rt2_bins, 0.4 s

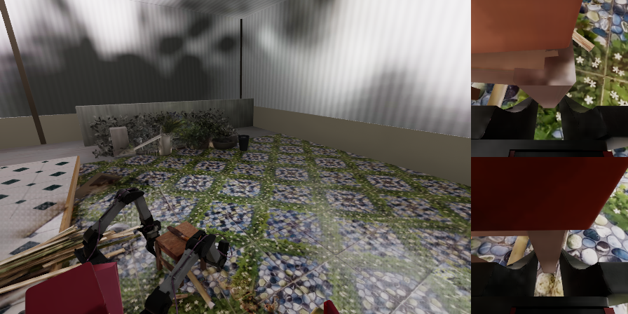R 487 -56 129, 9 98 -18, 100 -9 -2, 30. L 305 171 131, -9 -91 -40, -100 9 2, 30. Camera -270 -903 1171, 75 58 -33, 61 -79 0

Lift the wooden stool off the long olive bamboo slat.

0 109 139 106 128 144 136 255 131 125 123 133 121 123 255
